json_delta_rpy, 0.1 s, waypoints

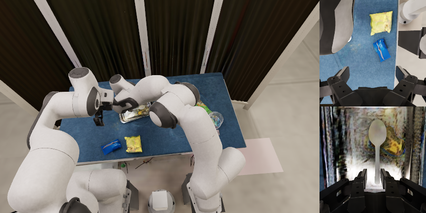R 537 152 31, 3 -9 -100, -98 -22 -1, 26. L 328 248 305, 0 3 -100, -100 3 0, 85. Camera -133 -20 1099, 53 -3 -85, -9 -100 -3

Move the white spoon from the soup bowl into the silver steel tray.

{"right": {"position": {"x": -1.9, "y": -2.5, "z": 0.6}, "rotation": {"roll": -0.4, "pitch": 0.7, "yaw": 0.0}}}
